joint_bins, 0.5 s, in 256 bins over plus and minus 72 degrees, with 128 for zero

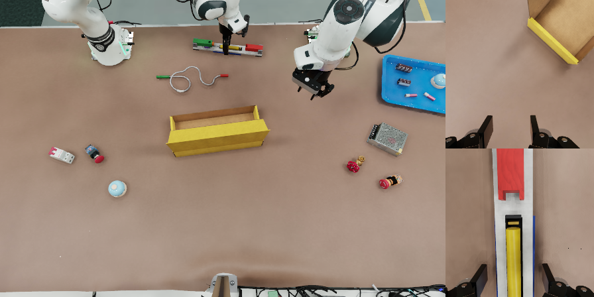R joints 61 31 30 -123 -28 147 29, -30 34 15, -1 0 -100, 99 -14 -1, 71. L joints -40 -20 7 -147 4 128 5, 359 313 226, 1 0 -100, -64 -77 0, 50. Camera 875 20 1044, -35 -1 -94, 0 100 -1

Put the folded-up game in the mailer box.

128 128 128 128 128 128 128 200 128 128 128 128 128 128 128 141
